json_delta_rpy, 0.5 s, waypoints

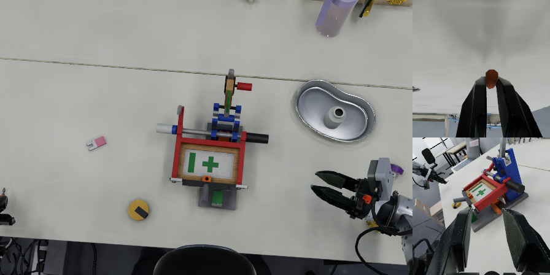R 233 -191 143, 37 92 -11, 80 -38 -46, 31. L 187 413 41, 48 0 -88, -1 100 0, 10. Camera 68 2 925, 29 1 -96, 5 -100 0

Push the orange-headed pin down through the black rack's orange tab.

{"right": {"position": {"x": 0.0, "y": 0.0, "z": 0.1}, "grip": 0.39}, "left": {"position": {"x": 2.7, "y": -26.2, "z": 18.4}, "rotation": {"roll": -12.4, "pitch": -17.3, "yaw": 25.6}, "grip": 0.00}}
